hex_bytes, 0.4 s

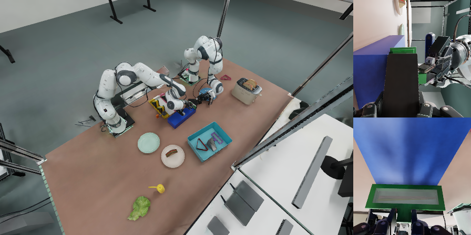R 145 1076 879, 54 62 56, -72 0 69, 22. L 193 1114 930, -86 4 -51, -3 -100 -3, 44. Camera 1204, 0 83 55, 100 0 0

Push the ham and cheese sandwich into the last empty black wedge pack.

8058027F17FD7EA800FEA7FF7FC8077FD7F4803F38
